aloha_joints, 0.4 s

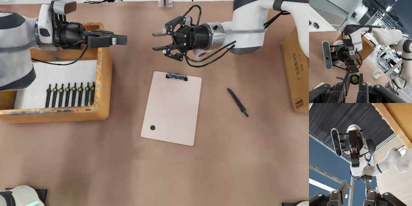R joints 6 51 26 -88 91 90 -7, 510 14 330, -36 87 35, -68 1 -73, 38. L joints -19 7 -2 -127 -98 113 91, 499 113 354, 3 -99 -16, -74 -13 66, 20. Camera 134 -24 853, 33 7 -94, 4 -100 -6
[-0.335, 0.122, -0.032, -2.209, -1.708, 1.979, 1.589, 0.23, 0.100, 0.884, 0.453, -1.529, 1.584, 1.568, -0.117, 0.43]

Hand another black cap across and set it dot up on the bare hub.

[-0.215, -0.138, 0.067, -2.278, -1.125, 1.990, 1.438, 0.00, 0.094, 0.559, 0.308, -1.763, 1.292, 1.764, -0.187, 0.43]
